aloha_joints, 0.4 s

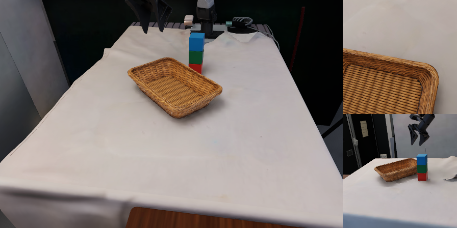R joints -26 103 91 -37 -9 14, 425 -170 186, 65 -15 -75, -50 -82 -27, 74. Camera 1209 17 453, -77 -14 -62, -15 99 -3
[-0.461, 1.797, 1.584, -0.642, -0.156, 0.245, 1.00]

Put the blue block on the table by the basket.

[-0.369, 1.665, 1.520, -0.838, -0.117, 0.125, 1.00]
